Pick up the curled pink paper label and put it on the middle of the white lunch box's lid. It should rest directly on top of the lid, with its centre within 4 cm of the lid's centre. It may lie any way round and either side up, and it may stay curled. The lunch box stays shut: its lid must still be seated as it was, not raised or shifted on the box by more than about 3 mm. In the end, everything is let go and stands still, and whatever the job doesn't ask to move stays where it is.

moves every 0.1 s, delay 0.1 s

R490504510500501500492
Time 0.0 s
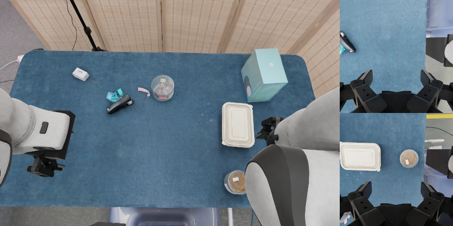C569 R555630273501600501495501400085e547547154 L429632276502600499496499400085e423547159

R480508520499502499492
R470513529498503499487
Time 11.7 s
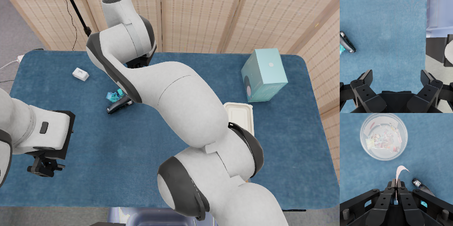C569 R465678358507599487471489405002e517601261 L429632276502600499496499400085e423547159

R501503500
R499502501
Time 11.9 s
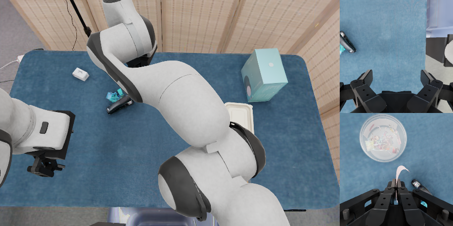C569 R466678357508599486471489405002e517600261 L429632276502600499496499400085e423547159

R498501502
R497500503
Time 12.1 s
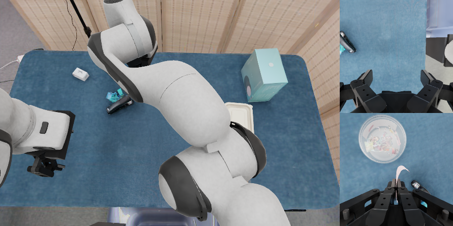C569 R466679357508599485470488405002e518600261 L429632276502600499496499400085e423547159

R498500503
R498500504
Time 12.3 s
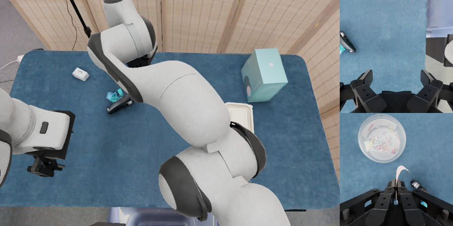C569 R466679357507599485471488405002e518600261 L429632276502600499496499400085e423547159

R499500504
R499500504
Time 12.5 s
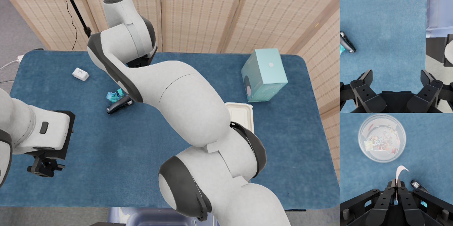C569 R466679357507599485471488405002e518600261 L429632276502600499496499400085e423547159

R499501503
R499501502
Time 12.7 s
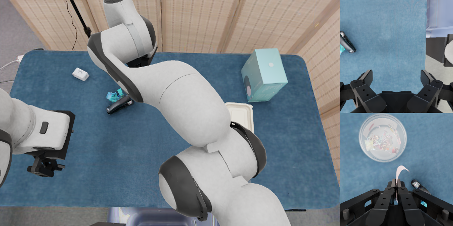C569 R466678357507599486471488405002e518600261 L429632276502600499496499400085e423547159

hold
hold
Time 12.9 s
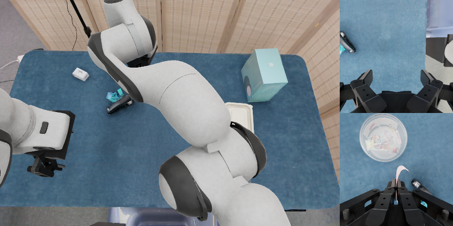C569 R466678357507599486471489405002e518600261 L429632276502600499496499400085e423547159

hold
R510500496
R520500492
R534499485
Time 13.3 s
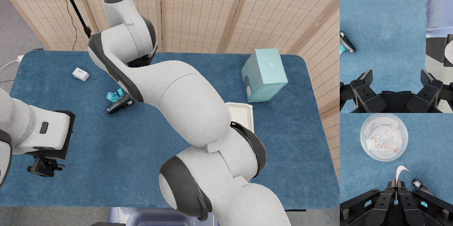C569 R466679358506599487471489405002e518599261 L429632276502600499496499400085e423547159

R545497477
R542495475
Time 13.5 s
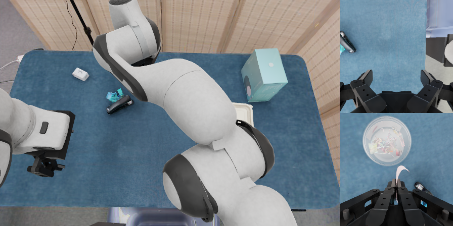C569 R470680358506599488471490405002e521595261 L429632276502600499496499400085e423547159

R544493470
R544494467
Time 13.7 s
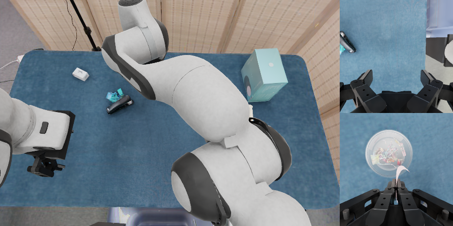C569 R476679357506599488471490405002e524589260 L429632276502600499496499400085e423547159

R546495465
R549495464
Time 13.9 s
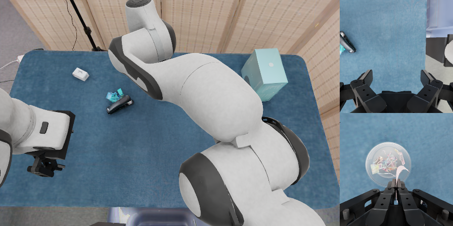C569 R481679355506599487471490405002e528583258 L429632276502600499496499400085e423547159

R552495464
R553495464
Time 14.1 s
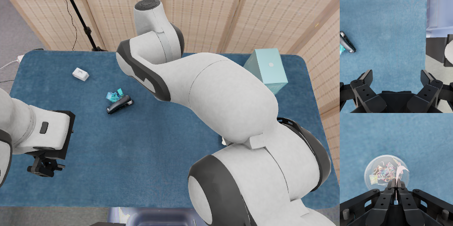C569 R488678352506599487471489405002e531577256 L429632276502600499496499400085e423547159

R540496470
R539496470
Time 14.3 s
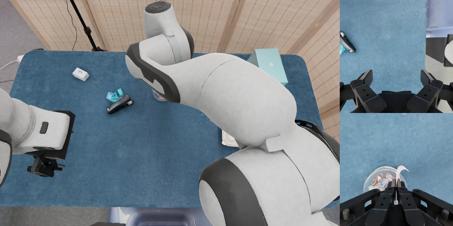C569 R495678349506599487471489405002e534573254 L429632276502600499496499400085e423547159

R540496470
R545497469
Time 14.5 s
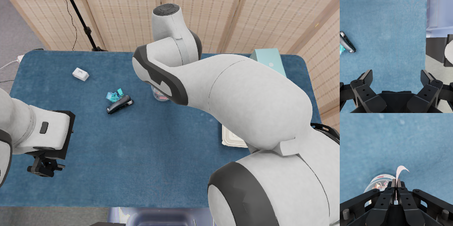C569 R499678346506599487471489405002e536569252 L429632276502600499496499400085e423547159

R537497474
R540496474
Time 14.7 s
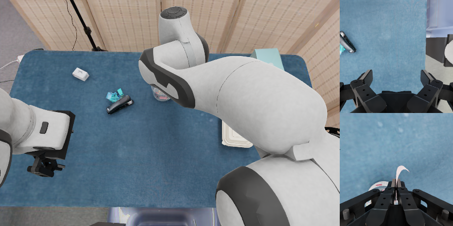C569 R505678344507599486472489405002e539566249 L429632276502600499496499400085e423547159

R541496473
R546496471
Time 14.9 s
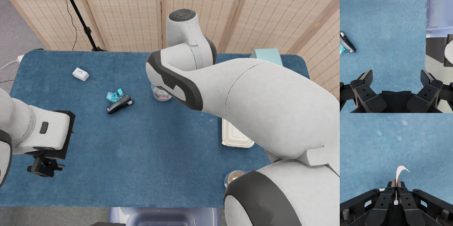C569 R510677342507599486472489405002e540564247 L429632276502600499496499400085e423547159

R537497475
R539496475
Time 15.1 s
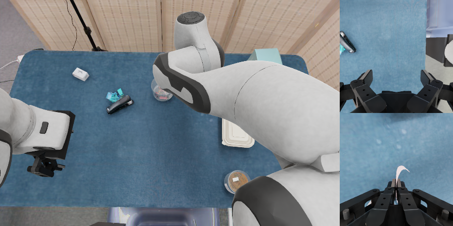C569 R516677339507599486472489405002e542561245 L429632276502600499496499400085e423547159

R540496474
R545496472
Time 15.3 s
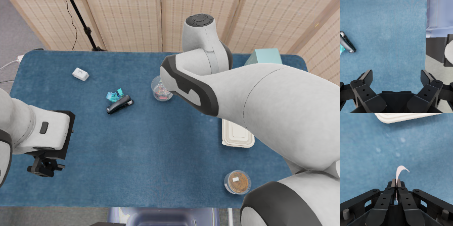C569 R521677337507599486472489405002e544559243 L429632276502600499496499400085e423547159

R535497476
R537497475
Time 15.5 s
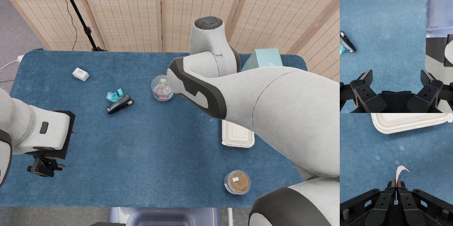C569 R526677335507599486472489405002e546557241 L429632276502600499496499400085e423547159

R538497474
R544497472
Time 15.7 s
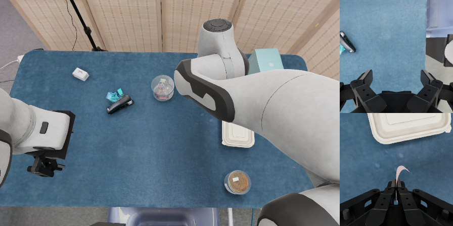C569 R531676333507599486472489405002e547555239 L429632276502600499496499400085e423547159

R535497476
R537497475
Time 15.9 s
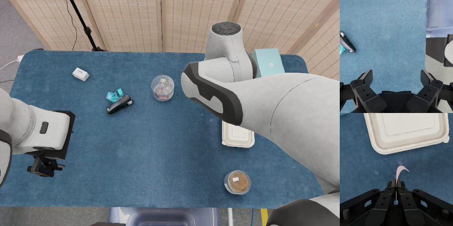C569 R537676330507599486472489405002e548554237 L429632276502600499496499400085e423547159

R538498474
R541499473
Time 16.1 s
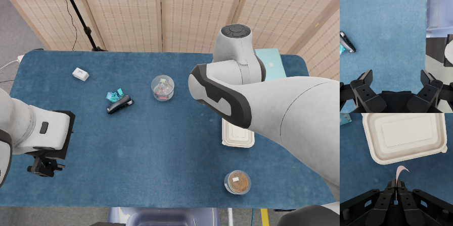C569 R542676328507599486472489405002e550553235 L429632276502600499496499400085e423547159

R545502471
R546505471
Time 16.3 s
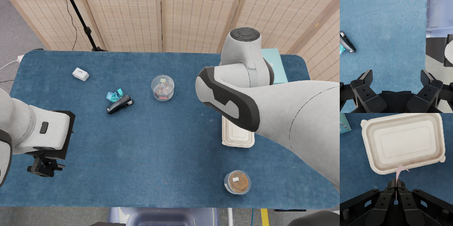C569 R546676327507599486472489405002e551552234 L429632276502600499496499400085e423547159

R535505475
R529509477
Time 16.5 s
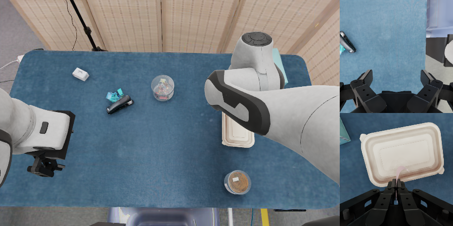C569 R555677323507599486472489405002e552550232 L429632276502600499496499400085e423547159

R524512479
R518514483
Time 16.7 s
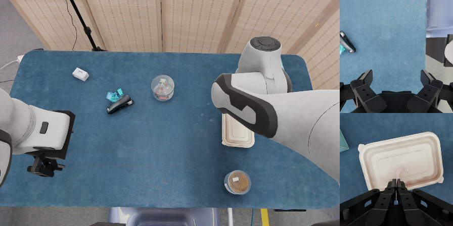C569 R559679321507599486472489405002e553550231 L429632276502600499496499400085e423547159

R513515486
R508512489
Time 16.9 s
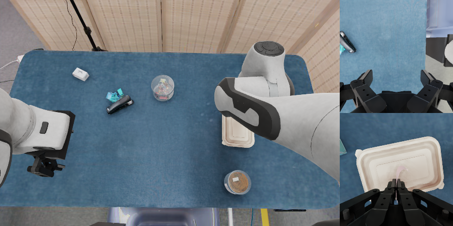C569 R561681320507599486472489405002e554550231 L429632276502600499496499400085e423547159

R505509492
R504507494500500499530
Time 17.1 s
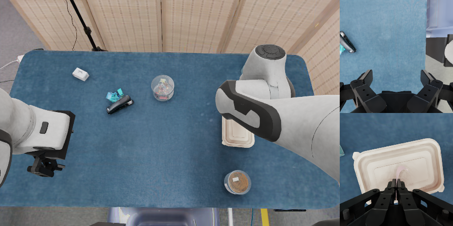C569 R562682319507599487471489405002e554550231 L429632276502600499496499400085e423547159

R504505495500500499530
R505505495500500499527
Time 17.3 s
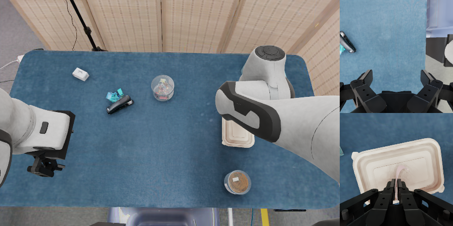C569 R562682318507599487472489405005e554550231 L429632276502600499496499400085e423547159

R505505495500500499518
R505505495500500499509
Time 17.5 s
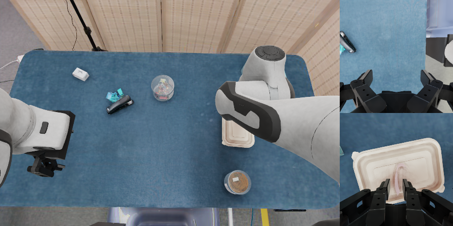C569 R562682318506599487472489405028e554550231 L429632276502600499496499400085e423547159

R504504495
R503502497
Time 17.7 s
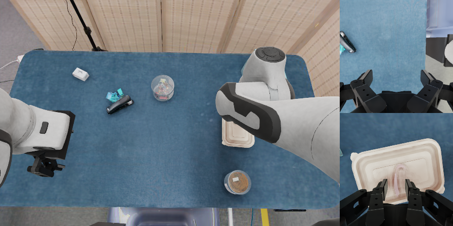C569 R562683318506599487471489405032e554550231 L429632276502600499496499400085e423547159

R502501498
hold
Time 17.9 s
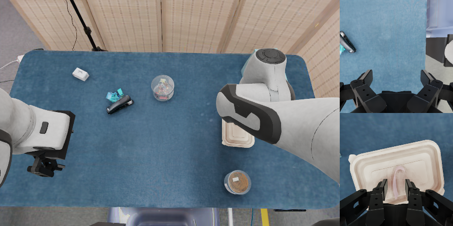C569 R563684317507599487471489405032e554550231 L429632276502600499496499400085e423547159

hold
hold
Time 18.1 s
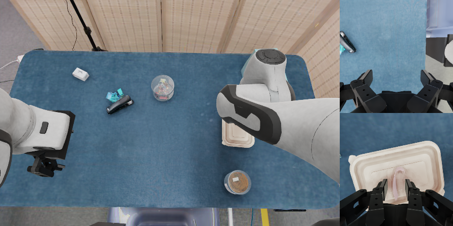C569 R563684317507599487471489405032e554550231 L429632276502600499496499400085e423547159

hold
R500493500500500500509
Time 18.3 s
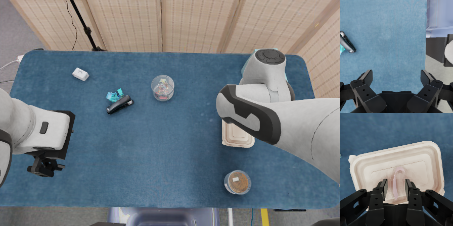C569 R563684317507599487472489405032e554550231 L429632276502600499496499400085e423547159

R500487500500500500509
R500470500500500500529
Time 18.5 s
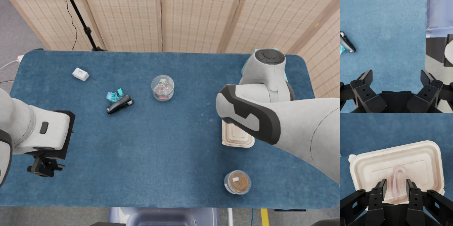C569 R563684317507599487472489405035e554550231 L429632276502600499496499400085e423547159

R500455500500500500523
R500436498499500500540
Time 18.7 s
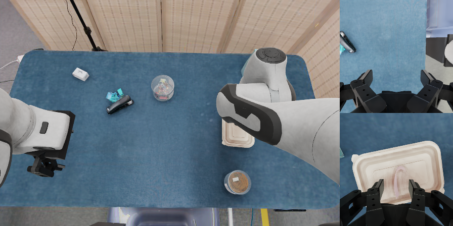C569 R563681318508599488472491405049e554549229 L429632276502600499496499400085e423547159

R499424496498501501531
R498439495498501501522
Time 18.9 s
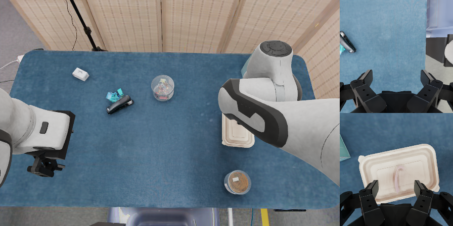C569 R563676318508599489472491404063e554548227 L429632276502600499496499400085e423547159

R496461495498501502513
R494483494497500503500
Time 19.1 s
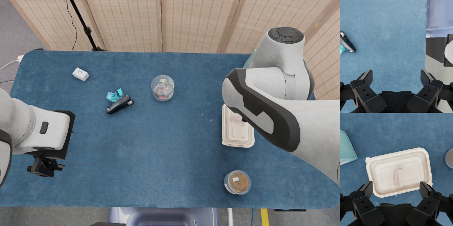C569 R564664319510599490472493404083e553545220 L429632276502600499496499400085e423547159

R494496494496500503500
R494501494496501503500
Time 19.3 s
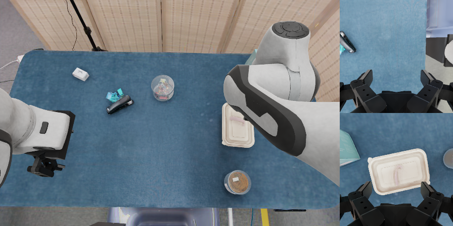C569 R564661319510599490472493404085e552544218 L429632276502600499496499400085e423547159

R494501495496501503500
R495500497497501503500
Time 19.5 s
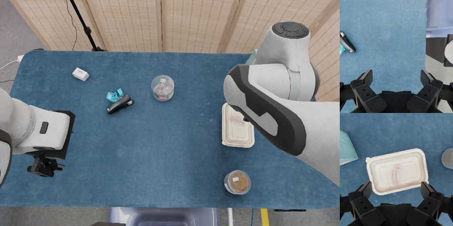C569 R564661318509599489472492404085e552544218 L429632276502600499496499400085e423547159

R496499500
R498498502
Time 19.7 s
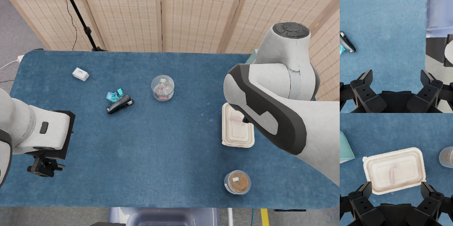C569 R563661317508599487471490405085e552544218 L429632276502600499496499400085e423547159

R499499503
R500499503
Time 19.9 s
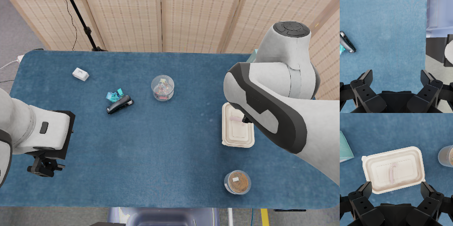C569 R563661317507599486471489405085e552544219 L429632276502600499496499400085e423547159

R501500502
hold
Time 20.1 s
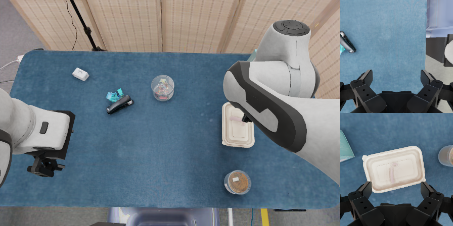C569 R563661317507599486471489405085e552544219 L429632276502600499496499400085e423547159

hold
hold
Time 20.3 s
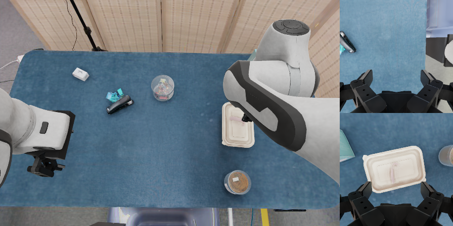C569 R563661317507599486471489405085e552544219 L429632276502600499496499400085e423547159

hold
hold
hold
